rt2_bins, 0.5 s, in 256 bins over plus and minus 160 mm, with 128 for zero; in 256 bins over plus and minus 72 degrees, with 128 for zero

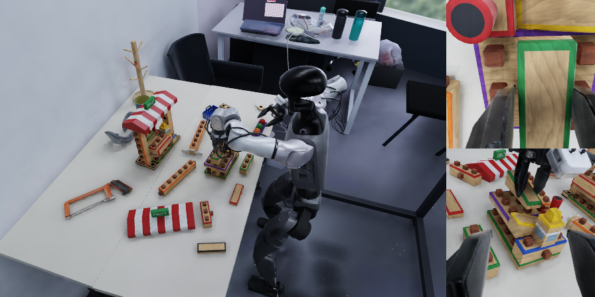R 166 -135 166, 58 80 -15, 81 -55 20, 46. L 300 19 98, -1 -2 -100, -100 9 0, 31. Camera 13 864 972, 23 -68 -70, -95 -31 0

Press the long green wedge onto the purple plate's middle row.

0 128 128 128 128 128 128 111 127 129 126 128 128 128 195
